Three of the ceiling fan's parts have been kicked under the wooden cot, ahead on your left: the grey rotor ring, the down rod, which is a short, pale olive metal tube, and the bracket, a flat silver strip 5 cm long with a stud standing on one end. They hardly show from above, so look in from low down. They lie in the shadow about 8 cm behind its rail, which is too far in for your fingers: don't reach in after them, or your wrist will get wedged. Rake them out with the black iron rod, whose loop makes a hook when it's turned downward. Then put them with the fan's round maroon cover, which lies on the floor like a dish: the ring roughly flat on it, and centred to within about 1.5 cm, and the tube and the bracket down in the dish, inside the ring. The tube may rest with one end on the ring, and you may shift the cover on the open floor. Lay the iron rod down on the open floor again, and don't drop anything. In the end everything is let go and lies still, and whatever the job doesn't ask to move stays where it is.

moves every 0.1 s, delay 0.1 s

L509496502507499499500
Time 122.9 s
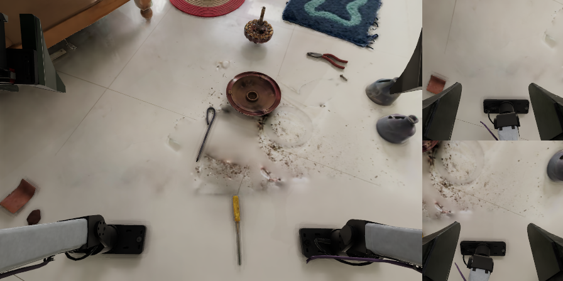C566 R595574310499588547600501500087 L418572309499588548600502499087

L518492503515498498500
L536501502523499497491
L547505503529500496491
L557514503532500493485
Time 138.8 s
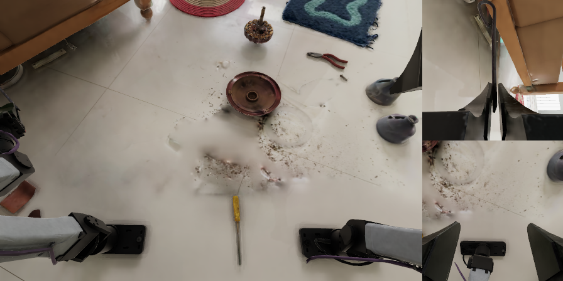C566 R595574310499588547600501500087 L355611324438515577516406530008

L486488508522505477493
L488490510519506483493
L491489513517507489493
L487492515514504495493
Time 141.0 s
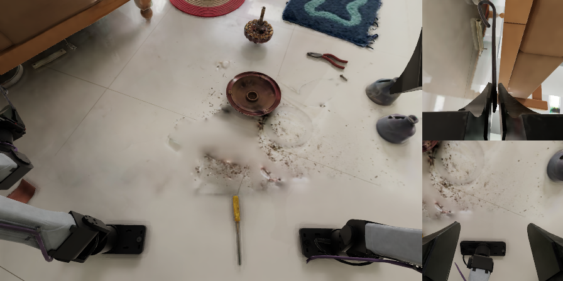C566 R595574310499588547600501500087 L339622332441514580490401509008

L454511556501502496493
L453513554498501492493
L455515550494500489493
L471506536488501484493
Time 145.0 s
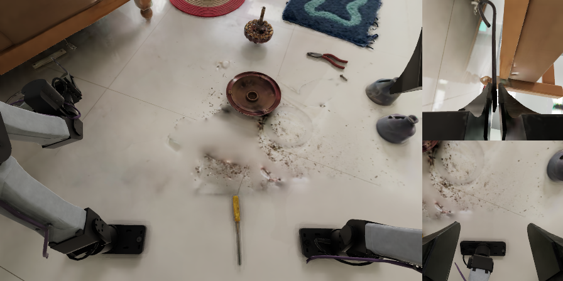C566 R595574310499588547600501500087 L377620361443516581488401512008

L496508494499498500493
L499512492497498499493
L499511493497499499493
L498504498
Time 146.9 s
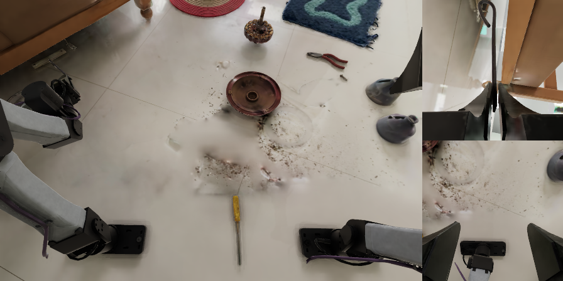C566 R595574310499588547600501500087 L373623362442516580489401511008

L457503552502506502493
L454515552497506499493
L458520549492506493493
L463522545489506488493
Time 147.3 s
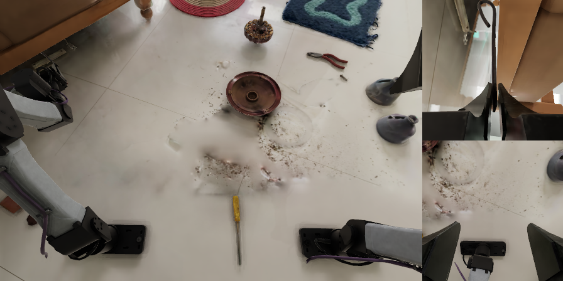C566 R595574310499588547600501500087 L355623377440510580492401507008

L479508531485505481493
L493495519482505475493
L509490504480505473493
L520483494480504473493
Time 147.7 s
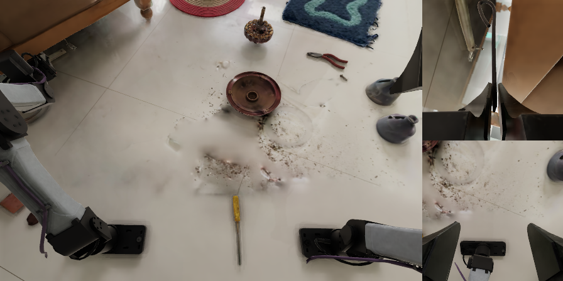C566 R595574310499588547600501500087 L345625387443527578480404519008

L535478481481504475493
L549486471480505474493
L556487467483505477493
L559485465485504479493
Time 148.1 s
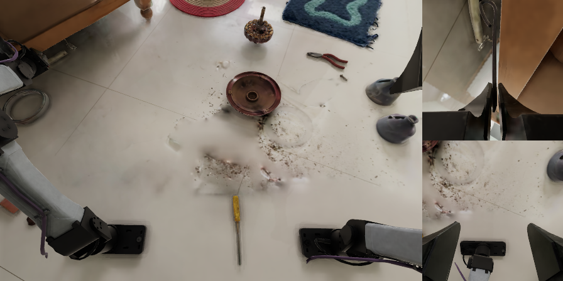C566 R595574310499588547600501500087 L349619382450548572464413533008

L559485465490503485493
L556484465495501490493
L556488461498500494493
L554489459500500496493
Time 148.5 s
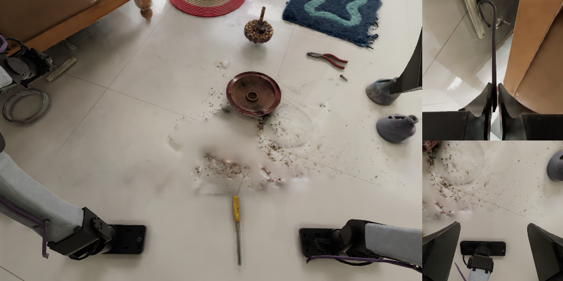C566 R595574310499588547600501500087 L362615372456559568456420540008

L553492457501499497493
L552494458501499497493
L552494458
L551495458
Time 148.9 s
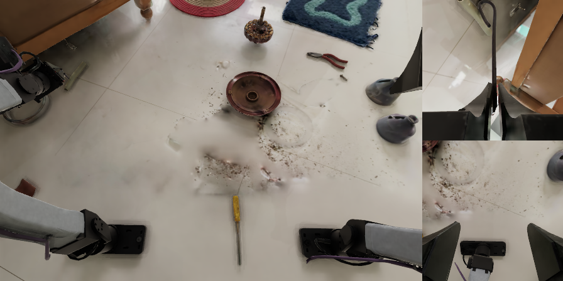C566 R595574310499588547600501500087 L378615358457560568455421541008

L546490463503499499493
L539485468505498501493
L526474479509499510493
L515462487513499518493
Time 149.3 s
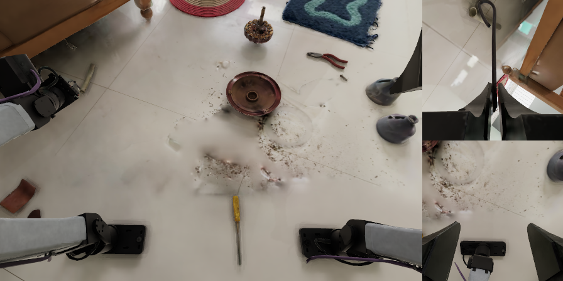C566 R595574310499588547600501500087 L392615346456559568456420541008

L507460504508501528493
L504461518500502535493
L505468525492504541493
L505474527485504544493
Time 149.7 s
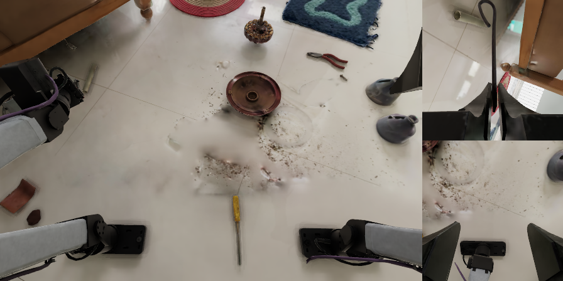C566 R595574310499588547600501500087 L396609346446546571479411541008

L503480526482504546493
L502482524480504547493
L499485522480504547493
L498486521480504548493
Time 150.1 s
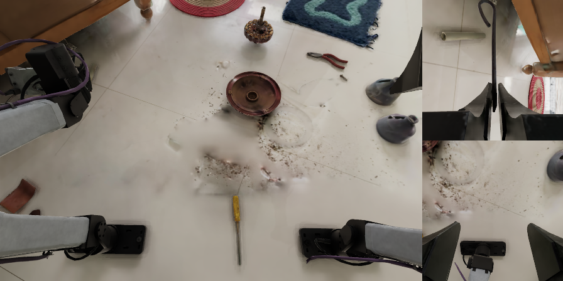C566 R595574310499588547600501500087 L398609354435534569520421558008

L495492517479505547493
L493496513479505546493
L489499509480505542493
L488502505481505539493
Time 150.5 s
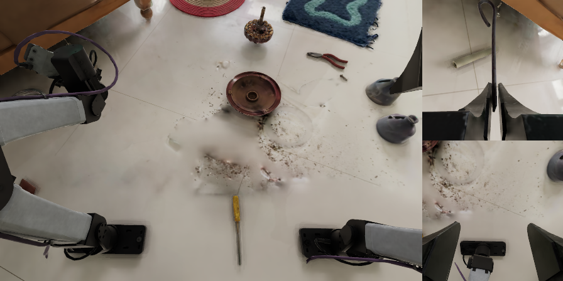C566 R595574310499588547600501500087 L396613359429520567554454570008

L488503503483506534493
L488504503485506529493
L490500504488506523493
L490499504491505519493
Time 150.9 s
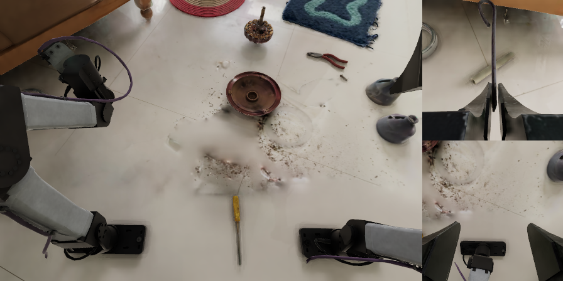C566 R595574310499588547600501500087 L393617360428510568567487573008

L497500505494506513493
L503502507496508508493
L502502503497505504493
L499499500499500502493
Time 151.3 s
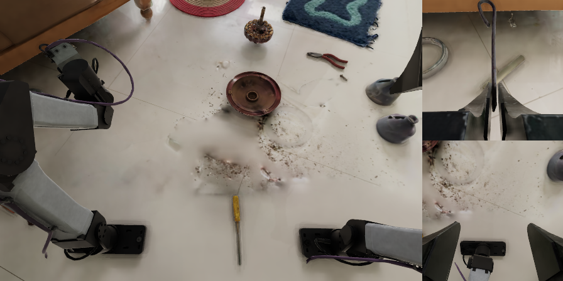C566 R595574310499588547600501500087 L390617360428505569569500572008

hold
hold
hold
hold
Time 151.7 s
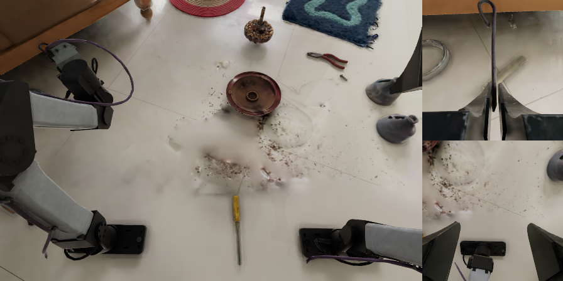C566 R595574310499588547600501500087 L389617360428505569569502572008

L506498507498505496493
L512494514496509491493
L516504517488512485493
L519508518483514480493
L514515522480514478493
L509526524478513478493
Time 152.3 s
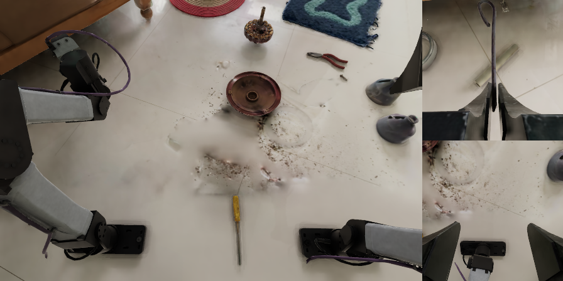C566 R595574310499588547600501500087 L392620364434521572574502567008

L494521533483510485493
L482518540487508491493
L474517542490506495493
L471510543493505496493
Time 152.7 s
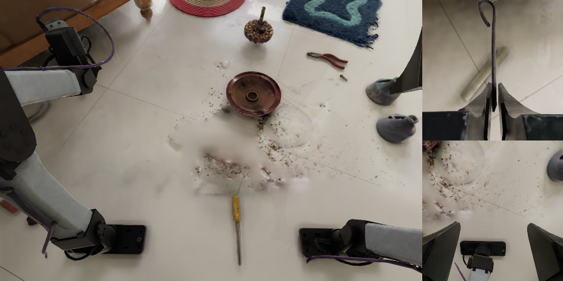C566 R595574310499588547600501500087 L386623377442536573578501562008

L470500545496504498493
L470495547498504499493
L473494544498504499493
L475496540498504499493
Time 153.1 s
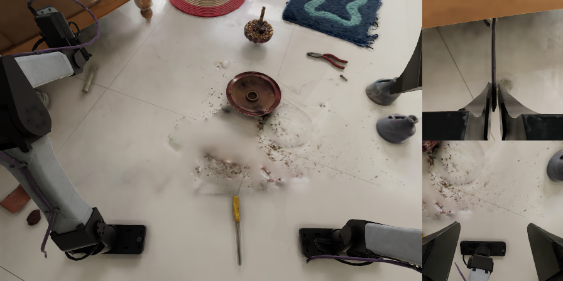C566 R595574310499588547600501500087 L374623392442536573578501562008

L480500532498504499493
L484503526498504498493
L493507519497505498493
L499508516498506497493
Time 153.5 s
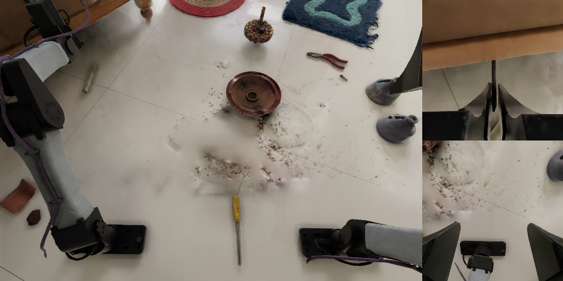C566 R595574310499588547600501500087 L365621403441533574578500562008

L499503508497503498493
L495496503498500500493
L496502500
L498511499
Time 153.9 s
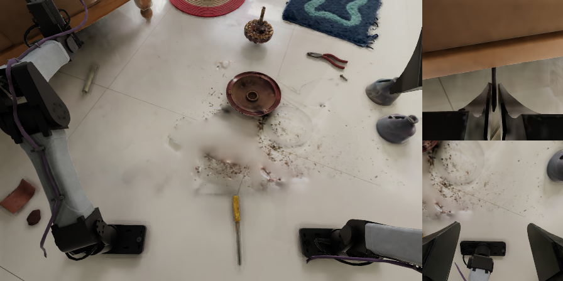C566 R595574310499588547600501500087 L364623406442535574579501561008

L498513499
L499512499
L499508500
L498504500
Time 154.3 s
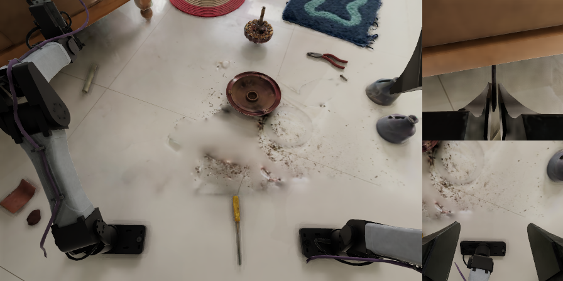C566 R595574310499588547600501500087 L364625405442535574579501561008

L498502501
L498503500
L499503500
L498503500
L498504500
L498504500
L498504500
L498504500
L498504500
L500502501499501497493
L503500502498501495493
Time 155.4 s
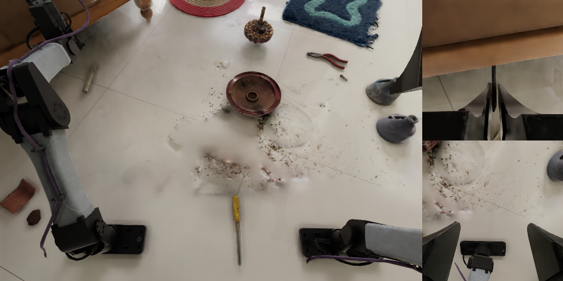C566 R595574310499588547600501500087 L363625406442535574579501562008

L505502502497502493493
L507504503496503492493
L508508501494503491493
L509513499493503490493
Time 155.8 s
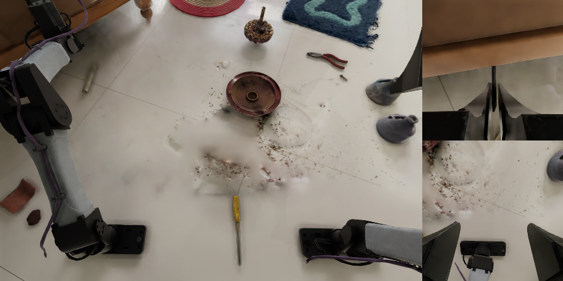C566 R595574310499588547600501500087 L363627406443538572579501562008

L509517495491502489493
L510519492490502489493
L514504481490501489493
L520489470491501489493
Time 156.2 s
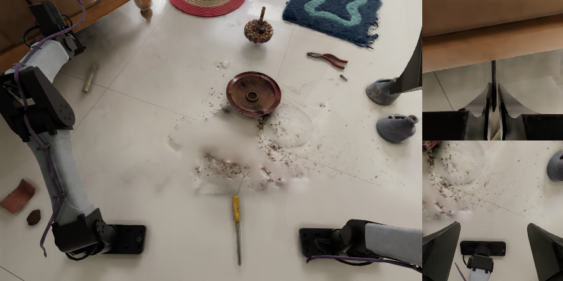C566 R595574310499588547600501500087 L363631405446546570579501561008

L526479460492501489493
L531473452492502489493
L535471453496502492493
L539469455501502495493
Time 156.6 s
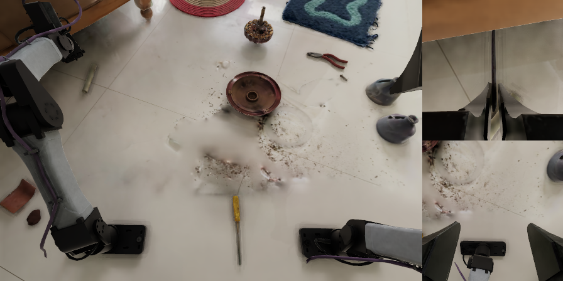C566 R595574310499588547600501500087 L367630394448555566579501562008

L539473452503501497493
L538475451504500498493
L538477451504500499493
L536478450504500499493
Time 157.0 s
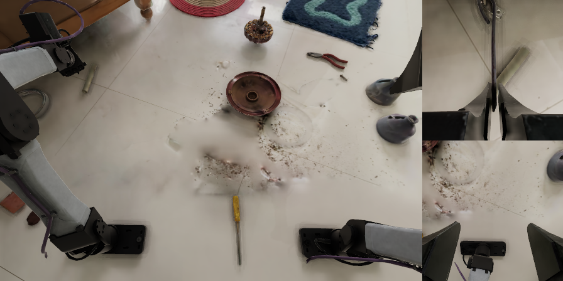C566 R595574310499588547600501500087 L376629376450559564579501561008

L533478449504499499493
L532479448504499499493
L528477455506498500493
L524474463507498501493
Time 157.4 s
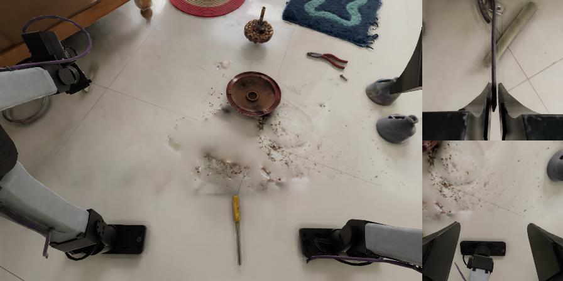C566 R595574310499588547600501500087 L385629358451560563579501561008

L516467480512499505493
L510460492517500510493
L505456501522499513493
L503453506524499515493
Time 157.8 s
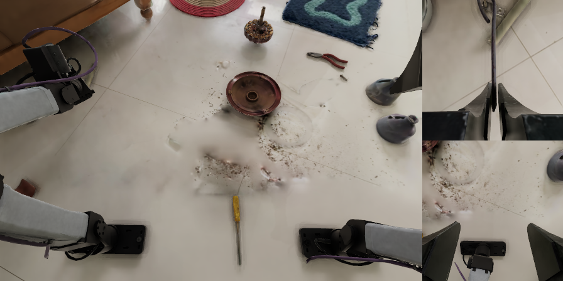C566 R595574310499588547600501500087 L390627350449554566579501561008

L509467517521498513493
L516480526518497512493
L534485548518496509493
L547492563516496506493
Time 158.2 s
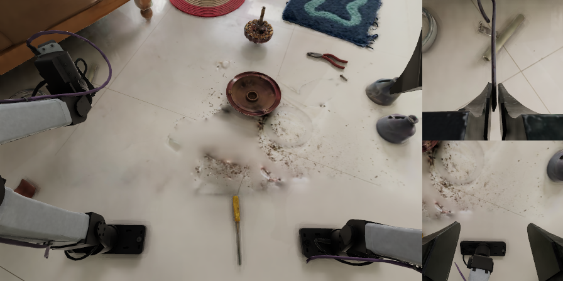C566 R595574310499588547600501500087 L393623354443537573579501561008

L556493572515497506493
L557486574517497505493
L548485564518497504493
L540489554515497503493
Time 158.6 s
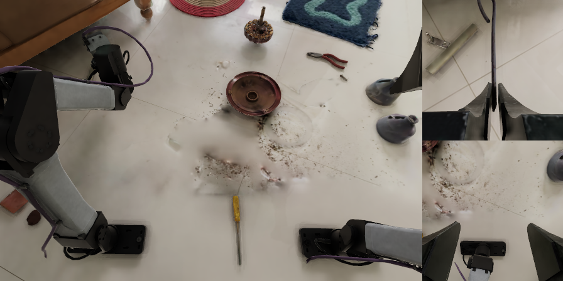C566 R595574310499588547600501500087 L412629377443526578581502559008

L527511526507498502493
L520530504500500502493
L500533493498498502493
L487529492498496501493
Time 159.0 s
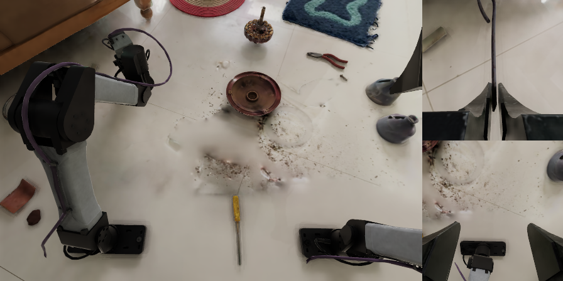C566 R595574310499588547600501500087 L420635386442520579581500559008

L489520496499496501493
L492512498500497501493
L495506498
L498506498
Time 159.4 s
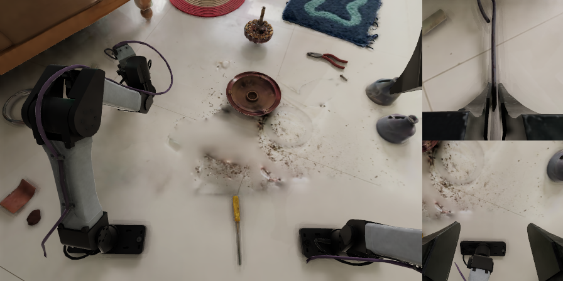C566 R595574310499588547600501500087 L418643384441520578580501560008

L499506497498499500519
L499506497498499500519
L499506497497499501516
L499508496496499501500
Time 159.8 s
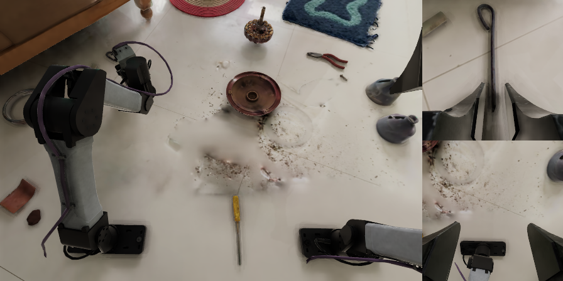C566 R595574310499588547600501500087 L418642385440518578579500561025

L499509495496499501500
L499510495495499501500
L499510495495499501500
L500510496495499500500
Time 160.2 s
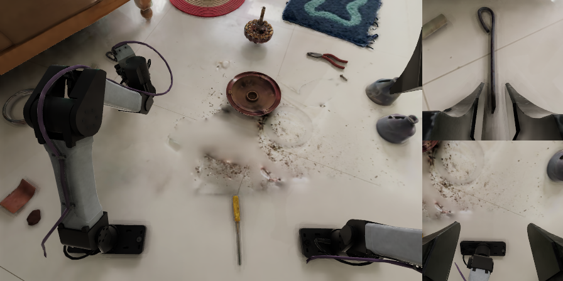C566 R595574310499588547600501500087 L417642385440517578579499561026

L500509496496500500500
L500509497496500500500
L500509496495500500500
L500510496495500500500
L500510496495500500500
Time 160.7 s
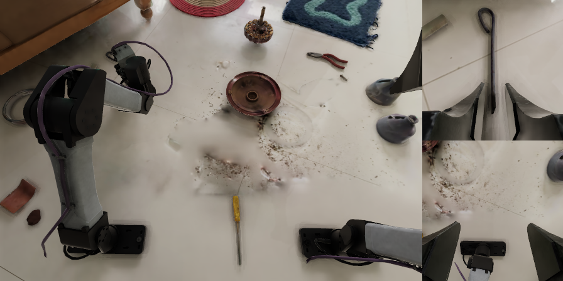C566 R595574310499588547600501500087 L417641385440517578579499561026

L500510496495500500500
L500510496495500500500
L500510496495500500500
L500510496495500500500
L500510496495500500500
L500508497496500500500
L500506498
L500503499
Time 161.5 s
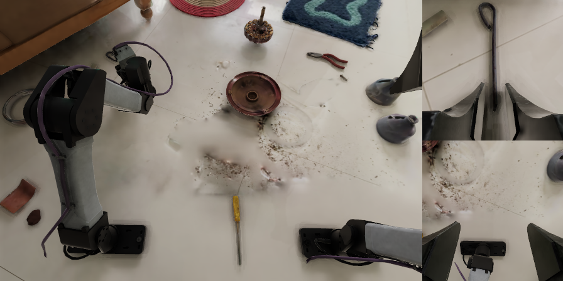C566 R595574310499588547600501500087 L417643384440520578579501561026

L500502499
L501502499
L501502499
L500502499
L500502499
L500502499
L500502499
L501502499
L500502499
L500502499
L501490499
L502479498498500500500
L502461500498501499500
L503444503499503499500
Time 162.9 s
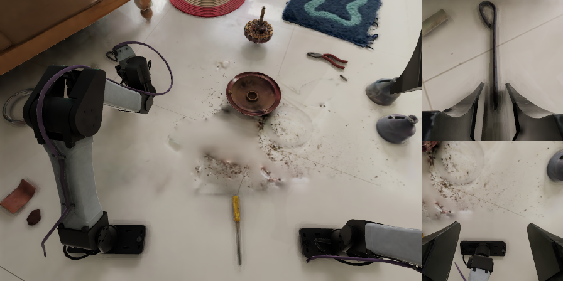C566 R595574310499588547600501500087 L417643384440521577579503561026

L496440499499507497500
L490442495499511494500
L472455483495513492500
L459471472491515492500
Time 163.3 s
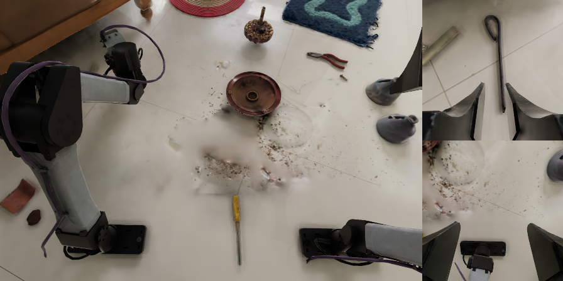C566 R595574310499588547600501500087 L413631382443526578581504558026

L452481466489516491505
L453483465488518491505
L455471472492519492505
L457459478495519493500
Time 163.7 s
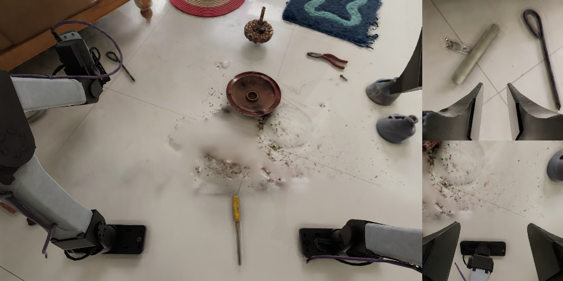C566 R595574310499588547600501500087 L392628369451542576584502553031

L461463483497517495500
L464467489498515496500
L477483504501514498500
L486496517502513499500
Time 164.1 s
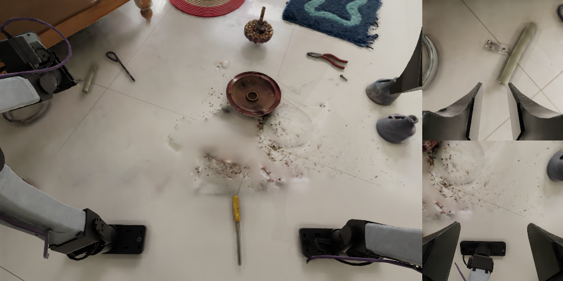C566 R595574310499588547600501500087 L373624361459551576588499548032

L491502525504508502500
L489508526503503504500
L489493525506502505500
L488474528510502507500
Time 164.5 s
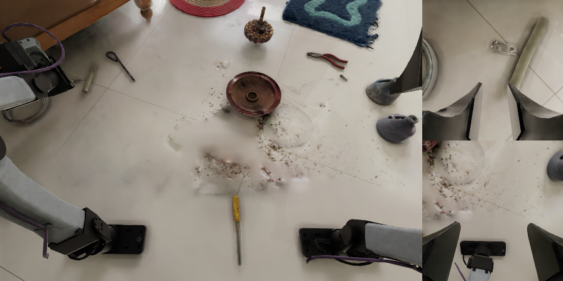C566 R595574310499588547600501500087 L369632363463556575589498545032

L493478519509502506500
L498493507505502504500
L501500502503502503500
L501500502502502503500
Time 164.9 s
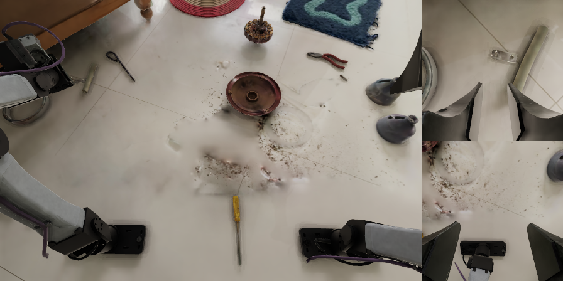C566 R595574310499588547600501500087 L368631365463554576589499545032

L499494505503502503500
L498490508505502503500
L499490508505502503500
L498490508505502503500
L498490507504501503500
L498490507504501503500
L498490507504501503500
L499490507504502503500
L499490507504502503500
L499491507504502503500
L499491507504501503500
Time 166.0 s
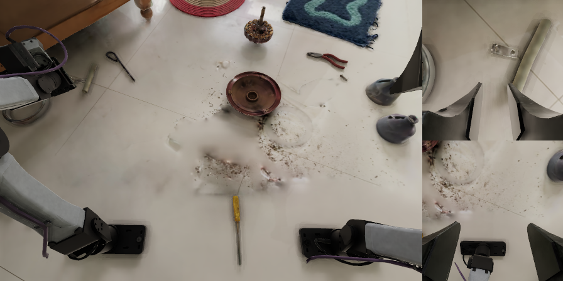C566 R595574310499588547600501500087 L369633364463554575589499545032

L499491507504501503500
L499492506504501503500
L499492506503502503500
L499493506503502503500
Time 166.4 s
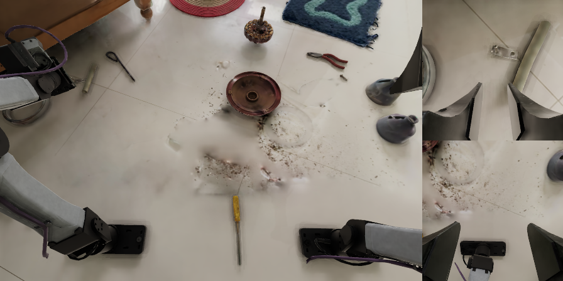C566 R595574310499588547600501500087 L368633365463554576589499545032

L500493505503502502500
L500493505503501502500
L499493505503501502500
L499493505503501502500
L500493505503501502500
L500493505503501502500
L500493505503501502500
L500493505503501502500
L500493505503501502500
L500494505503501502500
L500495504502501502500
L501497503
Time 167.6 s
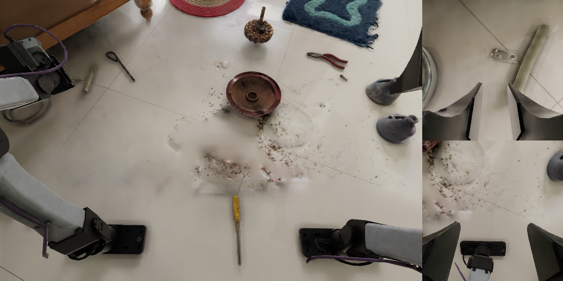C566 R595574310499588547600501500087 L368631366462552577590499545032

L501498502
L501498501
L501499501
L501498502
L502499501
L502499501
L501499501
L501499501
L502499501
L502499501
L502494512502504500500
L504488522504507499500
L493496530502504500495
L484505533499500500495
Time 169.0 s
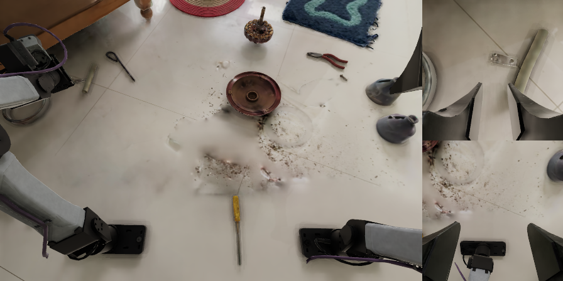C566 R595574310499588547600501500087 L367631368463550578590499544032

L484514531497499500493
L486520526496499499500
L492519516498500500500
L495514511500500501500
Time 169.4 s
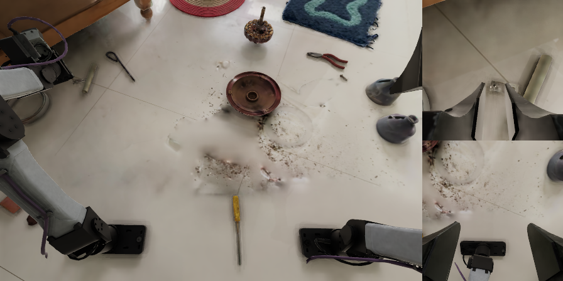C566 R595574310499588547600501500087 L362635379463549579590499543025

L495500510503500502500
L493487515506500504500
L497499507503500502500
L502514497499500500500
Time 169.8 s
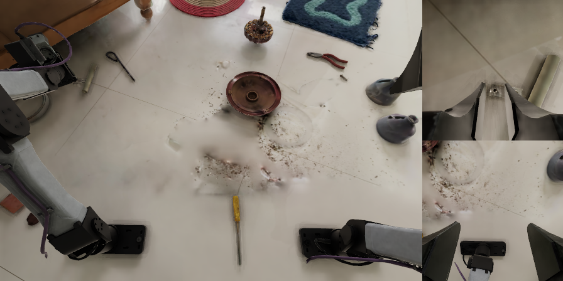C566 R595574310499588547600501500087 L361639380463550578590499543024

L503517494497500499476
L503517494497500499476
L501510498498500500489
L501510497
